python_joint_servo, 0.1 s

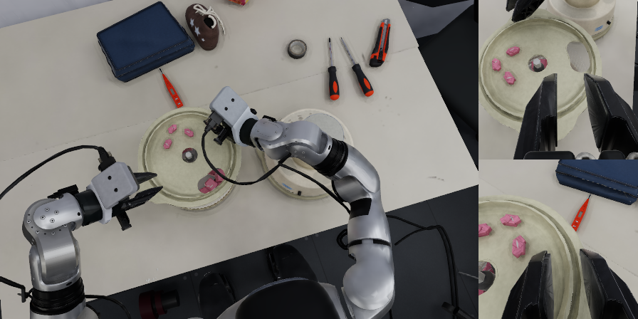R joints -81 -35 33 7 84 59 -22, 395 7 188, 66 53 -53, 62 -78 -2, 23. L joints -73 86 -25 2 -50 43 -81, 281 140 260, 21 -78 -59, -97 -23 -3, 20. Camera 138 30 831, 24 -7 -97, -30 -95 0
right.servo_j([-1.406, -0.605, 0.573, 0.120, 1.460, 1.033, -0.391])
right.gripper.move(0.023)
left.servo_j([-1.272, 1.493, -0.441, 0.035, -0.872, 0.743, -1.406])
left.gripper.move(0.020)

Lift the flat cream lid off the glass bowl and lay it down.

right.servo_j([-1.411, -0.610, 0.577, 0.132, 1.452, 1.042, -0.390])
right.gripper.move(0.022)
left.servo_j([-1.253, 1.505, -0.446, 0.053, -0.871, 0.754, -1.397])
